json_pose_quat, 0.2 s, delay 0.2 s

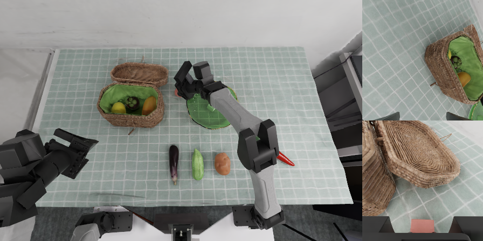R 542 -13 35, 40 69 -60, 86 -51 -2, 25. L 243 290 210, 57 6 -82, 70 -55 45, 74. Camera 149 0 755, 33 -1 -94, -4 -100 0
{"right": {"position": [0.542, -0.013, 0.035], "rotation": [0.229, -0.781, -0.437, -0.383], "gripper": 0.025}, "left": {"position": [0.243, 0.290, 0.210], "rotation": [0.117, 0.836, 0.459, 0.276], "gripper": 0.074}}

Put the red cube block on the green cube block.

{"right": {"position": [0.536, -0.035, 0.065], "rotation": [0.232, -0.766, -0.451, -0.395], "gripper": 0.000}, "left": {"rotation": [0.117, 0.836, 0.459, 0.277]}}
